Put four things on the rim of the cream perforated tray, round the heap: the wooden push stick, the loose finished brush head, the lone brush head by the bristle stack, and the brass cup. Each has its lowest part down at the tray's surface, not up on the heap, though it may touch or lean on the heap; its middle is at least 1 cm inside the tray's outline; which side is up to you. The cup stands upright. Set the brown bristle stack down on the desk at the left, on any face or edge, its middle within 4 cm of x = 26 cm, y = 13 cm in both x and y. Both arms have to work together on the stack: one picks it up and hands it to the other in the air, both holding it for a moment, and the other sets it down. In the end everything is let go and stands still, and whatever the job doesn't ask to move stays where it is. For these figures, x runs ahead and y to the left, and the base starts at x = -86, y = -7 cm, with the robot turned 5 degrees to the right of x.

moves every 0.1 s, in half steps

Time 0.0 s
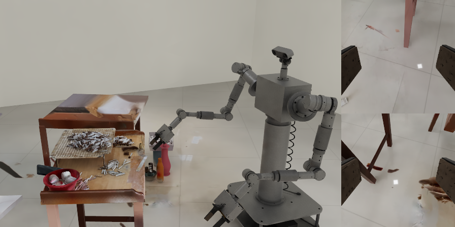C520 R470764796430569479471500596078e608724842 L548773596431568477472505596078e689725636 E500526

R500486500e500486500 L500486500e500486500 B500500499
R501474498e500472500 L497470503e499472502
R501466498e500464500 L497462503e499464502
R501464498e500464500 L499462504e499464502
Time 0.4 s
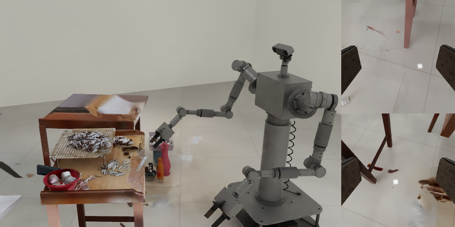C520 R470759796431569479471500596078e608719842 L548768596431568477472505596078e689721636 E500526

R499464498e500464500 L499464504e499464502
R499464498e500464500 L499464502e500464500
R500464500e500464500 L500464500e500464500
R500464500e500464500 L500464500e500464500
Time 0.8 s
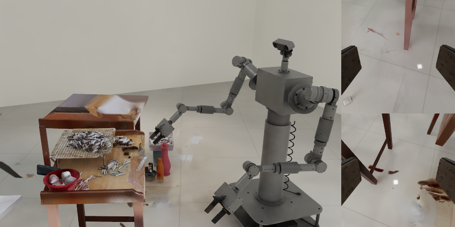C520 R470752795431569479471500596078e608712842 L547761596431568477472505596078e689714636 E500526

R501464498e500464500 L499464502e499464502
R501464498e500464500 L499464502e499464502
R501464498e500464500 L499464502e500464500
R501464498e500464500 L500464500e500464500
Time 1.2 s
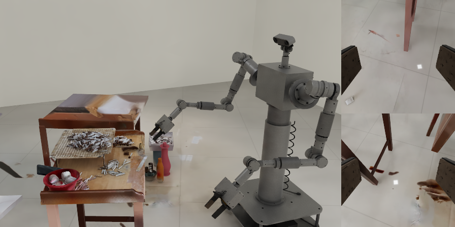C520 R470746795431569479471500596078e608706842 L547755596431568477472505596078e689708636 E500526

R499464498e500464500 L500464500e500464500
R500464500e500464500 L499464502e500464500
R500464500e500464500 L499464502e500464500
R500464500e500464500 L499464502e499464502
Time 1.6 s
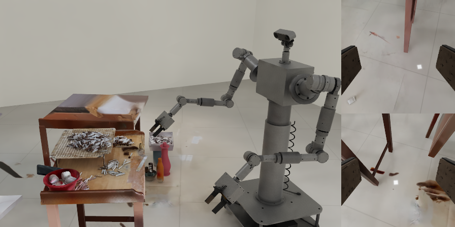C520 R470738795431569479471500596078e608698842 L547747596431568477472505596078e689700636 E500526

R500464500e500464500 L499464502e499464502
R500464500e500464500 L500464500e500464500
R500464500e500464500 L500464500e500464500
R500464500e500464500 L499464502e500464500
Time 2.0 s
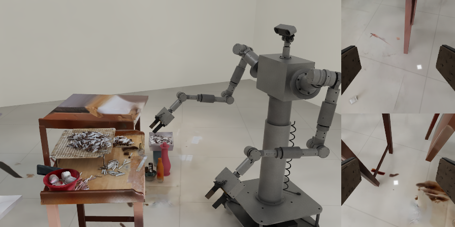C520 R470732795431569479471500596078e608692842 L547741596431568477472505596078e689694636 E500526

R500478500e500478500 L499478502e500478500
R500492500e500492500 L499492502e499492502
Re500498500 Le499498502
Re500498500 Le500498500
Re500498500 Le500498500
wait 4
R517486493 L500484513
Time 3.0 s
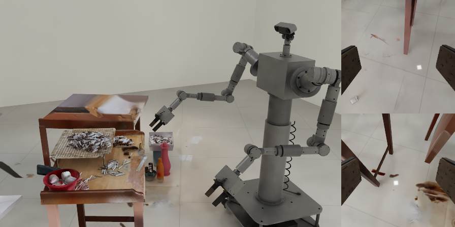C520 R470729795430569479471500596078e609690842 L547738596431568476472505596078e689691636 E500526

R534472483501500496500 L501470525500504500500
R558452474502498492500 L499452546500508500500
R575436467502498492500 L497438558502510499500
R588428460504498489500 L497424570502514499500
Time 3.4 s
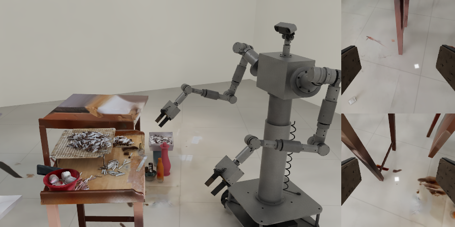C520 R483718790435573480471500596078e613691839 L547727606430569481478504597078e689691636 E500526

R594424458505496485500 L497416577502518501500
R597418456505496485500 L496414580502520501500
R597418456507496485500 L496414580502520499500
R595418456507496483500 L496414580502522499500
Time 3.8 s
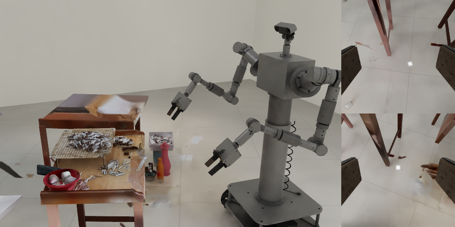C520 R502704783443580481469500595078e614690833 L547712621429570492490502599078e686691636 E500526

R595418456505496483500 L494412580501522498500
R595416456505496485500 L494412580501522498500
R595416456505496485500 L494410582502522501500
R591420457506496487500 L496418574502518501500
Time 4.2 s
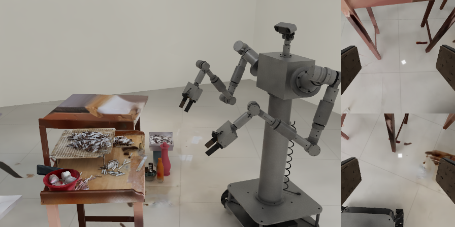C520 R525685773455588484466500594078e606687820 L546692640429571505508501600078e675690633 E500526

R586424459505496489500 L496426568500514500500
R574434464502498492500 L495434557500512500500
R562442469502498494500 L495444551502510501500
R547456477 L497456539
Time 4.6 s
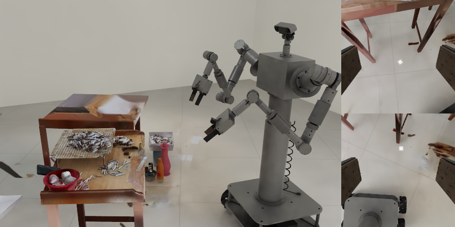C520 R538674767461591486465499594078e601682810 L546681650430571510515500599078e665688633 E500526

R535466481501500498500 L499466531500504500500
R519484491 L499482516
R506494495 L499492504
hold
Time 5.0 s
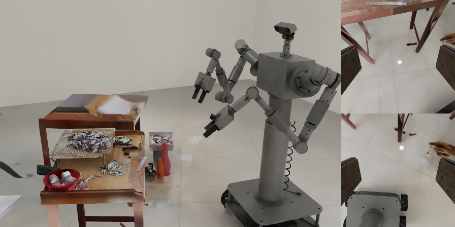C520 R543669764461591486464499593078e599680806 L545677654430571512517501599078e661687633 E500526

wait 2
B505499501
B510499503
B514498504
B517497505
B518497505
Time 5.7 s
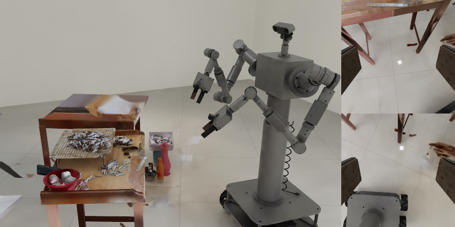C520 R540669763461591486464499593078e596680806 L542677653430571511517501599078e659687633 E500526

B518497506
B519497506
B519496506
B519496506
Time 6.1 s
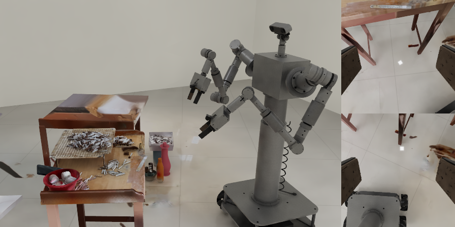C520 R534669761462591485463499593078e591680804 L539677651430571511516501599078e655687632 E500526

B518496506
B518497506
B518497506
B518497506
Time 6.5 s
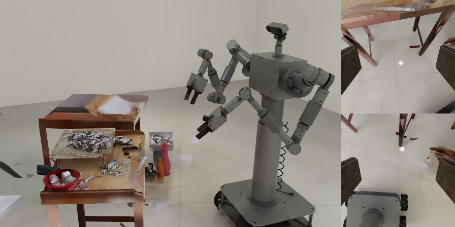C520 R530669758462591485462499593078e585680802 L535677648430571510514501599078e652687631 E500526

B518497506
B518497506
B518497506
B518496506
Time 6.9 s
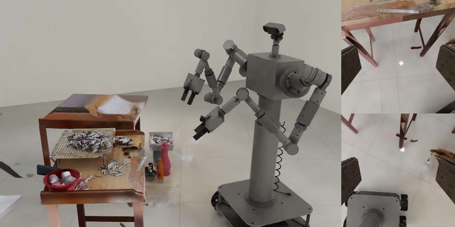C520 R525669756462591484461499592078e580680800 L532677646430571509513501599078e648687630 E500526

B519496506
B519496506
B519497506
B518497506
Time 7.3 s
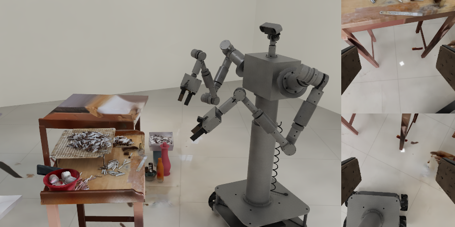C520 R520669753462591484460499592078e574680799 L528677644430571508512501599078e645687629 E500526

B518497506
B518497506
B518497506
B518496506
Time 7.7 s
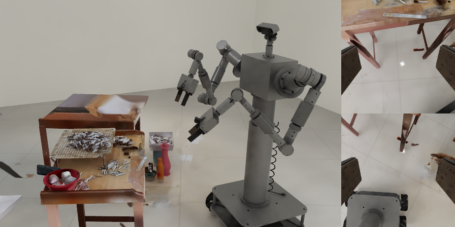C520 R515669751462591484459499591078e569680797 L524677641430571507511501599078e641687628 E500526

B518496506
B518496506
B519497506
B519497506
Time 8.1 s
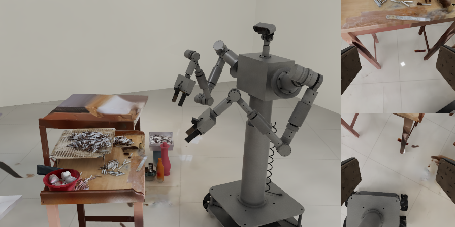C520 R510669748463591483458499591078e564680795 L521677639430571506510501600078e638687627 E500526

B519497506
B518497506
B518497506
B518497506
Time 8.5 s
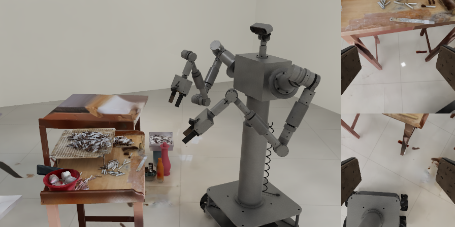C520 R506669746463591483457499590078e559680793 L518677636430571506509501600078e635687626 E500526

B518496506
B518496507
B518496506
B518497506
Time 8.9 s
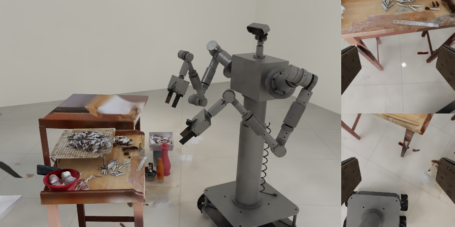C520 R500669743463591482456499590078e553680791 L514677634430571505507501600078e631687624 E500526

B518497506
B519497506
B519497506
B519496506
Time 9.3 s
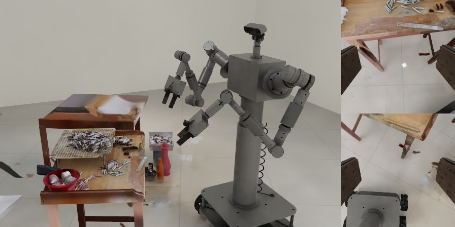C520 R496669740463591482455499589078e548680788 L510677631430571504506501600078e628687623 E500526

B518496506
B518496506
B518497506
B518497506
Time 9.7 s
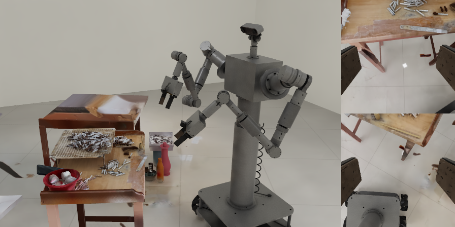C520 R491669737463591481454499589078e542680786 L507677628430571503505501600078e624687622 E500526

B518497506
B518497506
B518497506
B518497506
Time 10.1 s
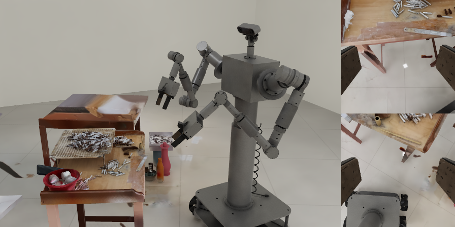C520 R486669734464591481452499588078e537680784 L504677625430571502504501600078e621687621 E500526

B519496506
B519496506
B519496506
B518496506
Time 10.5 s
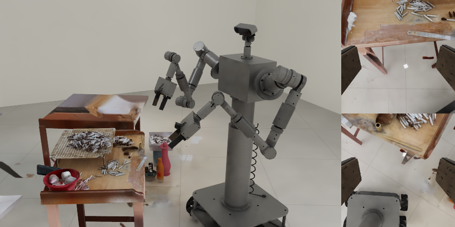C520 R482669731464591481451499587078e532680782 L500677623429571501503501600078e618687619 E500526

B518497506
B518497506
B518497506
B518497506
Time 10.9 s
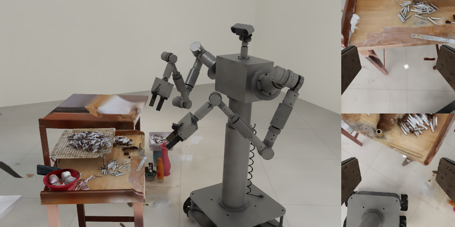C520 R477669728464591480450499587078e527680779 L497677620429571501501501600078e615687618 E500526

B518497506
B518497506
B518497506
B519497506
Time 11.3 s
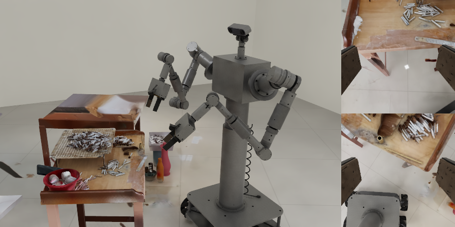C520 R473669726464591480450499586078e522680777 L494677618429571500500501600078e612687617 E500526

B519497506
B519497506
B518497506
B518497506
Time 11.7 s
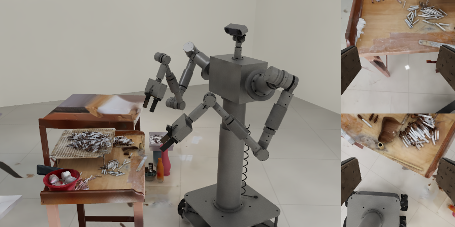C520 R468669722465591479448499586078e516680774 L490677615429571499499501600078e608687615 E500526

B518497506
B518498506
B519498507
B519498506
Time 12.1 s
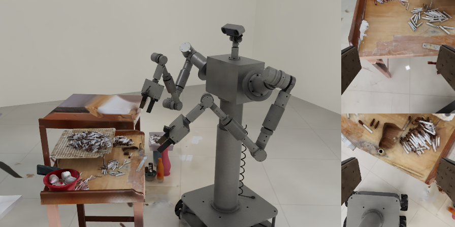C520 R464669720465591479448499585078e512680772 L487677612429571498498501600078e605687614 E500526

B519498506
B518497506
B518497506
B518497506
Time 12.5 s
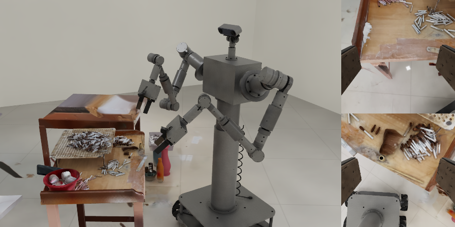C520 R459669716465591478446499584078e506680769 L484677609430571497497501600078e601687612 E500526

B518498506
B519498506
B519498506
B519498506
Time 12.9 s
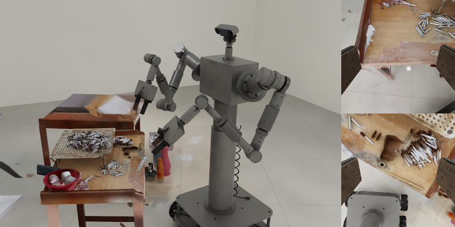C520 R455669713465591478445499584078e501680766 L481677606430571496496501600078e598687611 E500526

B519498506
B518498506
B518498506
B513498505
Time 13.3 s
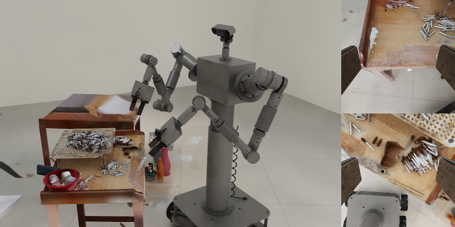C520 R451669710466591478445499583078e496680764 L478677603430571496495501600078e595687609 E500526

B509499503
hold
hold
hold
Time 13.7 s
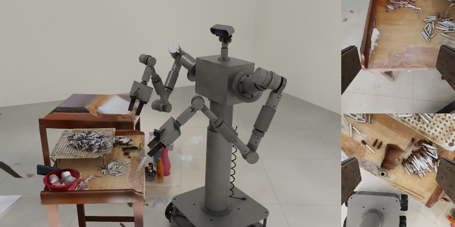C520 R449669708466591478444499583078e495680763 L477677602430571495494501600078e594687608 E500526

hold
hold
R505518496503502495460
R510540492506506490460
R521568484513514478472
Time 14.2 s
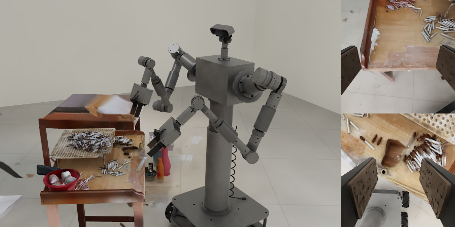C520 R450676707471594482447500585040e497680762 L477677602430571495494501600078e594687608 E500526

R528588479519522467489
R531594479519524463495
R531592479517524463500e505492487
R525578480512518472500e497498498
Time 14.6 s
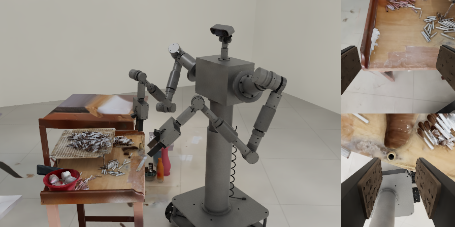C520 R457695703494600498463500593033e502679759 L477677602430571495494501600078e594687608 E500526

R522566483508510479500
R514548487503506490500
R510536492
R506518497e495506513
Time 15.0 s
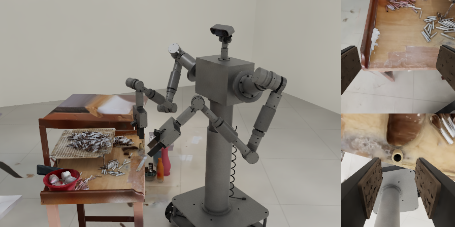C520 R458704701500600500467500594033e503680760 L477677602430571495494501600078e594687608 E500526

R503504499e488502509
hold
hold
hold
R495522501
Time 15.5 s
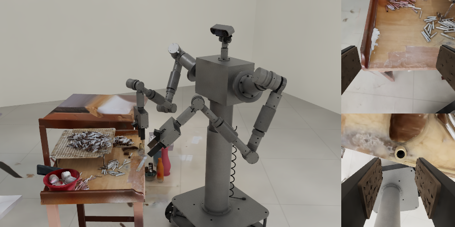C520 R460705700500600499466501594033e503681761 L477677602430571495494501600078e594687608 E500526

R491542504
R495550504503502499500
R499550502e497512526
R500540500e489510526
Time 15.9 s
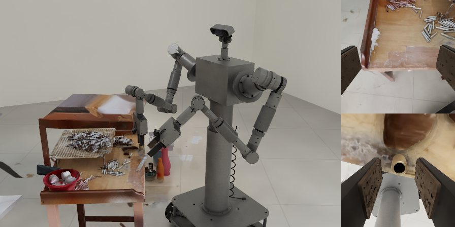C520 R459714700500600501467499595033e503683764 L477677602430571495494501600078e594687608 E500526

R499530502
R500514500
hold
hold
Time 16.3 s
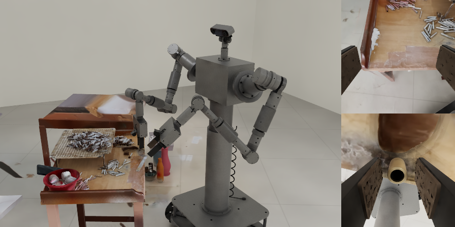C520 R459718701500600501467499594033e503684767 L477677602430571495494501600078e594687608 E500526

hold
R500498500500500500480
R500498500500500500480
R500500500500500500492
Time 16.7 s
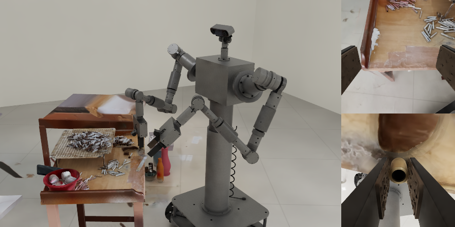C520 R459718701500600501467499594017e503684767 L477677602430571495494501600078e594687608 E500526

hold
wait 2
R497476501500500500506
R496452502
R471428506499494502500
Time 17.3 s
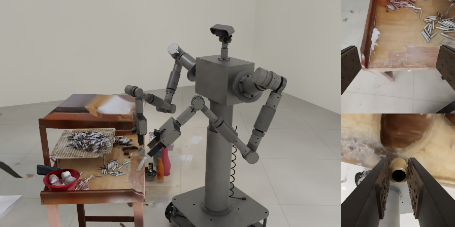C520 R458712701501600501466499594017e499682765 L477677602430571495494501600078e594687608 E500526

R448416514499488502500
R423416520499476502500
R409422525500466500500
R395438529500458500500
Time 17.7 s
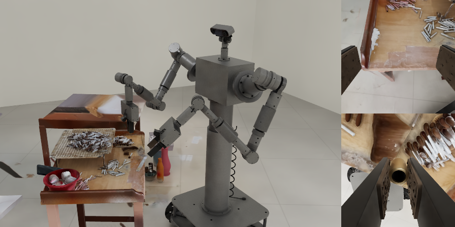C520 R444697705500600501451499587016e485677763 L477677602430571495494501600078e594687608 E500526

R390450530499454502500
R383470534499454502500
R379486536500454500500
R385494535500462500500
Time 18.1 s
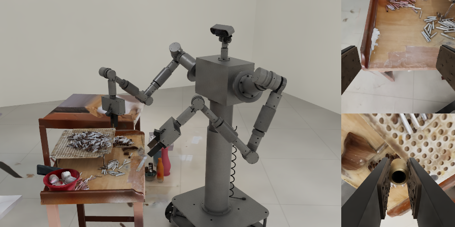C520 R418691712500600501421500561015e463668769 L477677602430571495494501600078e594687608 E500526

R389496535499470502500
R404504530499482502500
R416514525
R441526519
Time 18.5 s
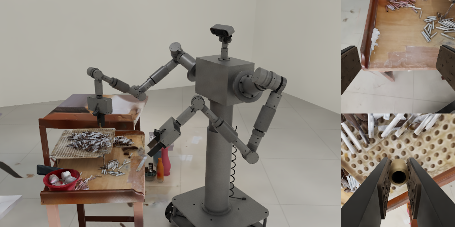C520 R399693718499600500415499552015e454663774 L477677602430571495494501600078e594687608 E500526

R460536514
R477534507
R488528505
R495514501
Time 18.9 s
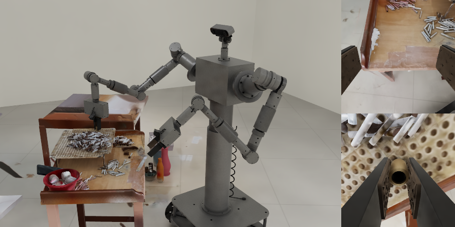C520 R394699719499600500415499552015e453663775 L477677602430571495494501600078e594687608 E500526

hold
hold
hold
R500498500500500500514
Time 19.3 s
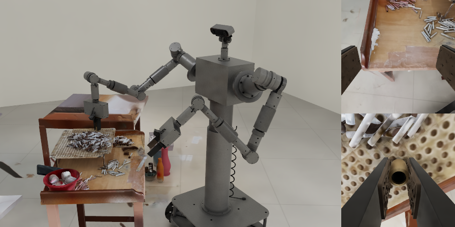C520 R394699719499600500415499552019e453663775 L477677602430571495494501600078e594687608 E500526

R500498500500500500514
R511478502500498500505
R520458502
R552454502500492500500
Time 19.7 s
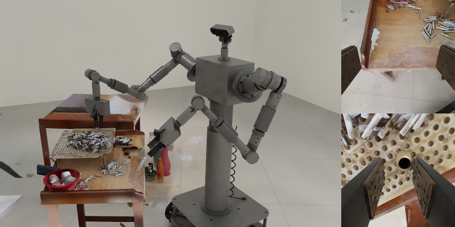C520 R397694720499600500414499551028e454664775 L477677602430571495494501600078e594687608 E500526

R580454505500484500500
R601474510501472498500
R613490508501464498500
R618506509500458500500
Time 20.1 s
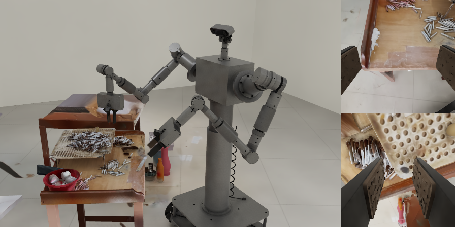C520 R418689721499600501405499531028e460670778 L477677602430571495494501600078e594687608 E500526

R618512509498454499500
R614530511501456498500
R610544511501456498500
R597556508500462500500
